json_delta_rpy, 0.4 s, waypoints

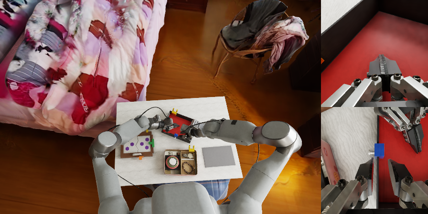R 470 -98 112, 22 45 -87, 90 -44 0, 23. L 557 -99 42, 11 -80 -59, -99 -12 -1, 0. Camera 49 49 1391, 44 -2 -90, -6 -100 -1

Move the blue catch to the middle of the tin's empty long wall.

{"right": {"position": {"x": 3.8, "y": 10.8, "z": -17.2}, "rotation": {"roll": 0.7, "pitch": 0.7, "yaw": -0.4}}, "left": {"position": {"x": -6.4, "y": 7.4, "z": -13.0}, "rotation": {"roll": 1.4, "pitch": 1.1, "yaw": -0.2}}}
